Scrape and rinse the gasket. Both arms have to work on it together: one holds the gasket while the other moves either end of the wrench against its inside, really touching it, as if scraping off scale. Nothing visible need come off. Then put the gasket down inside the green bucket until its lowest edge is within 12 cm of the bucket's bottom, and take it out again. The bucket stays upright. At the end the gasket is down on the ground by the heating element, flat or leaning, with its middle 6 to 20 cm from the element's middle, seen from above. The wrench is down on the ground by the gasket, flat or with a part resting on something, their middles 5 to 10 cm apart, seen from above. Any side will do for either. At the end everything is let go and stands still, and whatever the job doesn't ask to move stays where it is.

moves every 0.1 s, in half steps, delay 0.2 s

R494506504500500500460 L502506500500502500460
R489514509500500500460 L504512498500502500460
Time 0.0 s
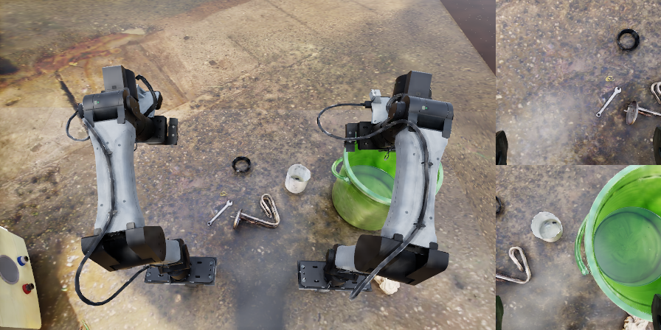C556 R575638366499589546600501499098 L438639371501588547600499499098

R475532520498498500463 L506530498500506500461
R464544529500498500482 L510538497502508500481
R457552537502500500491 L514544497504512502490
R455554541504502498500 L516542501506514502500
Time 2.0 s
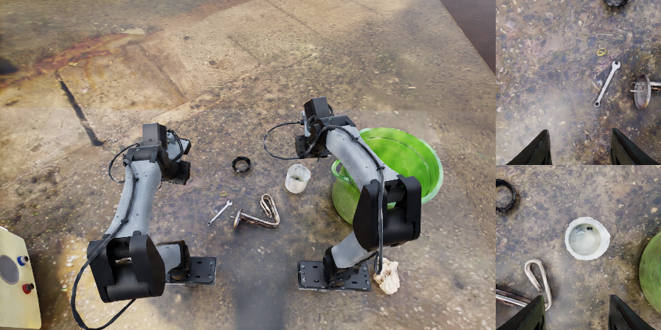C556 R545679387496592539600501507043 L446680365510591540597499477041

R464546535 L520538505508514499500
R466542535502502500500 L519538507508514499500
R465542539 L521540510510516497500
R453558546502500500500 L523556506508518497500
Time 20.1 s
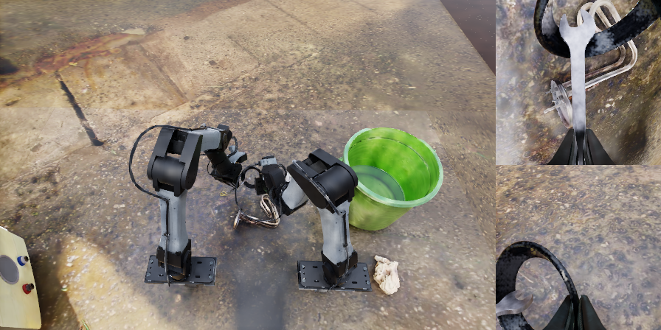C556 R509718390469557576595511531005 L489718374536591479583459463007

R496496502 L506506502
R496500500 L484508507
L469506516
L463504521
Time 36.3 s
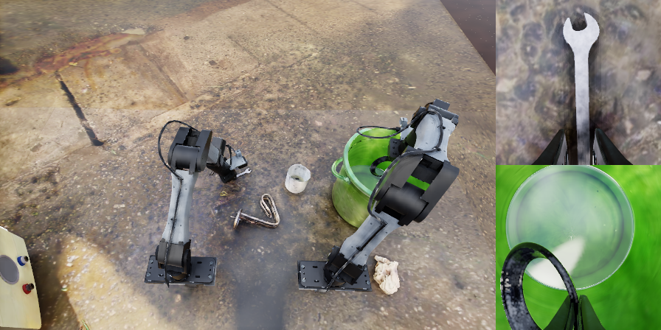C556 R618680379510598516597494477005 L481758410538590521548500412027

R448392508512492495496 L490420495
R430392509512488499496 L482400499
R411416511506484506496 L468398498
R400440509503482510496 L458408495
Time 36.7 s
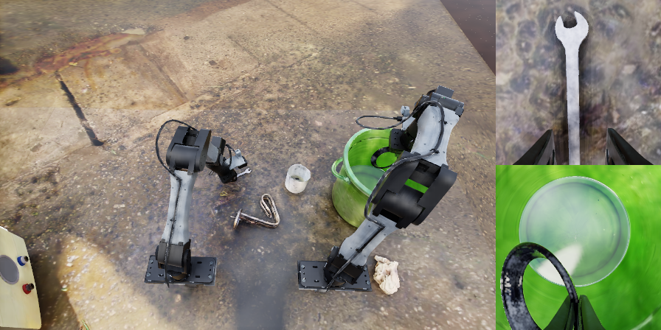C556 R613667381511597521598493481005 L481752408537591519548499412035

R400458505501482514496 L453424485
R400468507499482516496 L448436478
R402468509501482516496 L444438474496504498500
R399470514501480516496 L440434476498504496500
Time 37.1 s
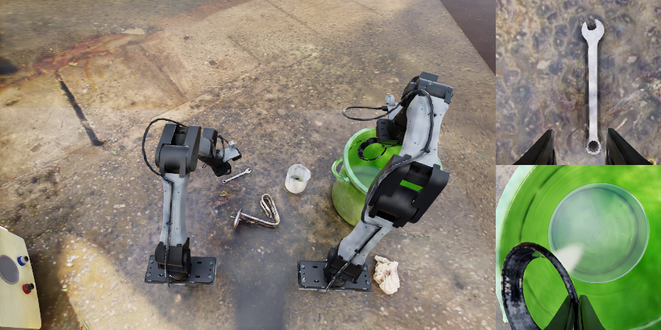C556 R599662383504598520600498492005 L473742409536591522550501413035

R424478508501486514496 L458444481498506496500
R426490509501486514496 L456442481500506496500
R423502512499486516496 L452440479500508494500
R411510517497482516496 L442434480500506494500
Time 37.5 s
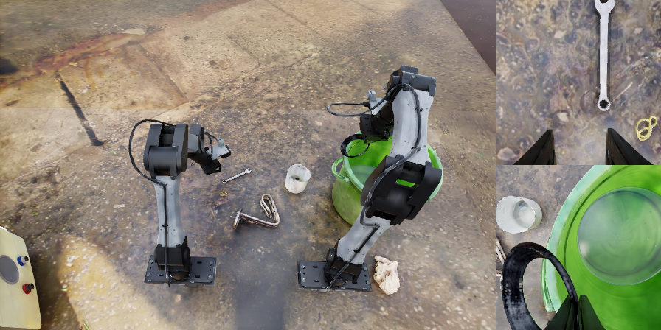C556 R587660385496598519600504501005 L463737408535591521551500414035

R405526517495480518496 L433426483502504494500
R409544515493480519496 L433424485502506496500
R415556514493482519496 L439422486504508496500
R419560520495482518496 L441422488504508496500
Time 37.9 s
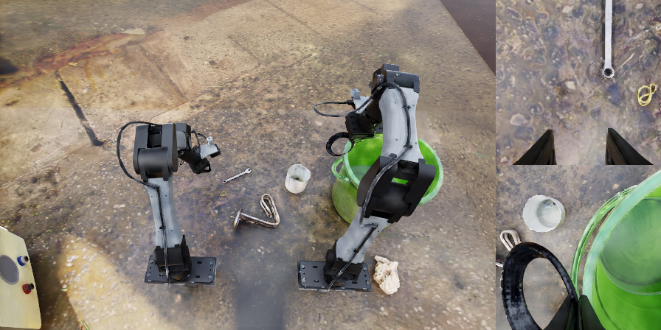C556 R574662387488598517599510512005 L452731405536591520551498414035

R422560524497482518496 L443424486504508494500
R422562526499480518496 L445426486502508494500
R439546523501486516496 L465438487502508494500
R439546521501484516496 L475442486502506494500
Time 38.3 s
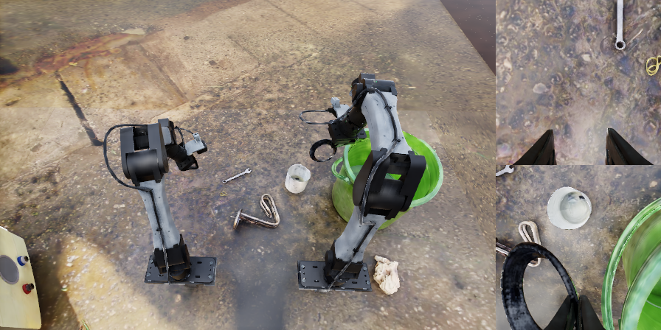C556 R563672388479597511596518521005 L440725405535591521551500414035

R436548523501484516496 L479442486502506494500
R425560522499480516496 L473438488504506494500
R435548517499482514496 L477442492506504496500
R435548517499482514496 L483446493504504496500
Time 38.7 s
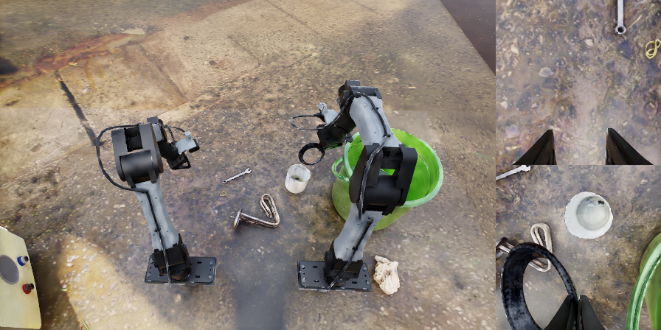C556 R555680391473596508593524527005 L435721404536591519549498413035

R435548517499480516496 L495452492504504496500
R423558518499478518496 L496452494504504496500
R437550511497482516496 L495456492504502496500
R434550509497482516496 L498458494504502496500
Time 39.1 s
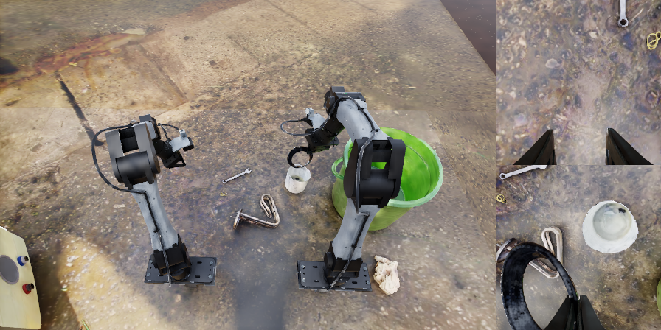C556 R547688393468594505589529534005 L432719404536591519549499413035

R433548513499480516496 L502458498506502496500
R423558514497476518496 L504460500506502496500
R434548509497480514496 L504460500506502496500
R434548509499480516496 L504460500506502496500
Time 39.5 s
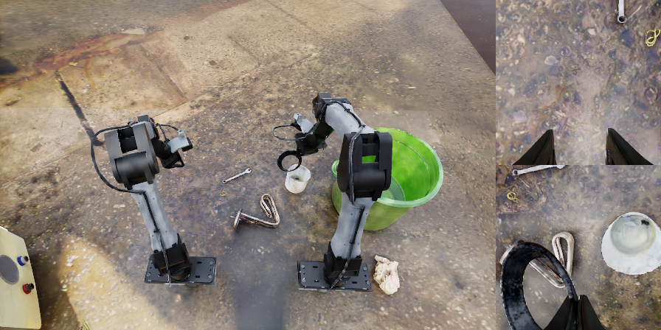C556 R538696395462593500585535540005 L431719403536591519549498413035

R431542515501480518496 L504464500506502496500
R421550518499478520496 L502476500
R433542513499482516496 L504492498
R433538515501482516496 L504502496
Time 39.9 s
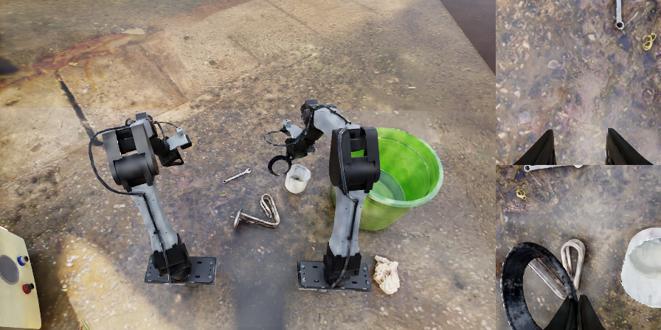C556 R530706396458590494579540546005 L431714404538590521548501412035

R431534519501480518496 L502506498
R422544524501478520496 L500506498
R433538515499480518496 L500506500
R432540507497480518496 L500504500
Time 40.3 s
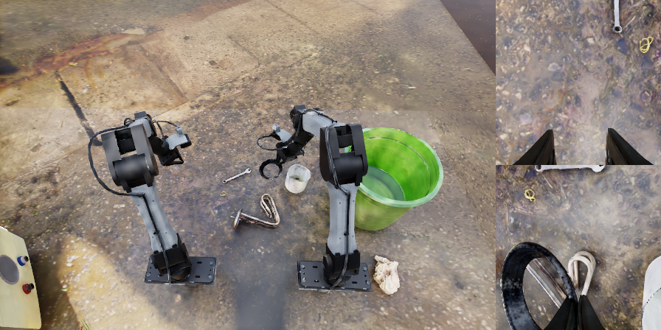C556 R522713399453588490573545552005 L431713403539590521548500412035

R428538509499480518496 L500506500
R419546516499478520496 L500504500
R432538507497480518496 L500504500
R434542503495480518496 L500504500
